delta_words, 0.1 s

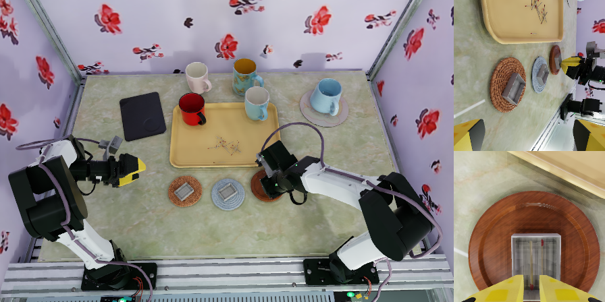R 139 917 413, -17 94 30, 88 1 48, 11. L -255 838 421, 86 47 21, 49 -87 -5, 67. Camera 955, 0 86 51, 100 0 0

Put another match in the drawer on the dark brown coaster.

R left 3 up 11 away 3 tipaway 1 tipleft 1 open 5 L right 0 tipaway 0 open 1
